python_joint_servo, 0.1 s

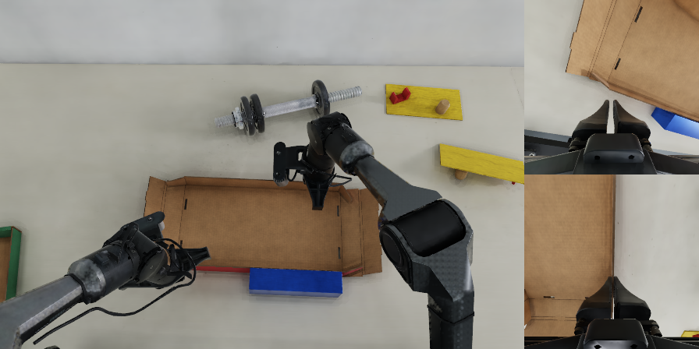R joints 25 126 -94 1 60 -64, 394 -113 41, 1 0 -100, 100 -2 1, 3. L joints -37 85 -35 -1 39 -55, 189 159 68, 9 -8 -99, 34 -94 11, 7. Camera 11 0 909, 42 0 -91, 2 -100 1
right.servo_j([0.443, 2.203, -1.632, 0.024, 1.052, -1.117])
right.gripper.move(0.003)
left.servo_j([-0.649, 1.475, -0.619, -0.015, 0.677, -0.967])
left.gripper.move(0.007)

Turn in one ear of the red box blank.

right.servo_j([0.434, 2.208, -1.641, 0.030, 1.067, -1.121])
right.gripper.move(0.000)
left.servo_j([-0.630, 1.436, -0.561, 0.125, 0.647, -0.699])
left.gripper.move(0.000)
